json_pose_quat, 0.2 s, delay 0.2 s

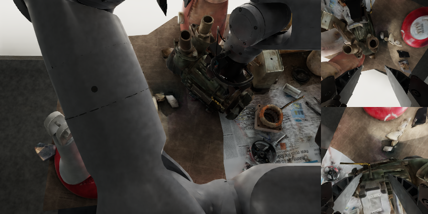R 345 27 148, -6 14 -99, 85 53 2, 62. L 501 147 267, -5 -4 -100, -46 89 -2, 55. Camera 2 200 838, 37 -3 -93, 0 -100 3
{"right": {"position": [0.345, 0.027, 0.148], "rotation": [0.061, -0.485, -0.871, -0.048], "gripper": 0.062}, "left": {"position": [0.501, 0.147, 0.267], "rotation": [0.028, 0.236, -0.971, 0.015], "gripper": 0.055}}

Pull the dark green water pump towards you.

{"right": {"position": [0.342, 0.032, 0.149], "rotation": [0.061, -0.517, -0.852, -0.053], "gripper": 0.018}, "left": {"position": [0.504, 0.111, 0.253], "rotation": [0.004, 0.168, -0.986, 0.005], "gripper": 0.054}}
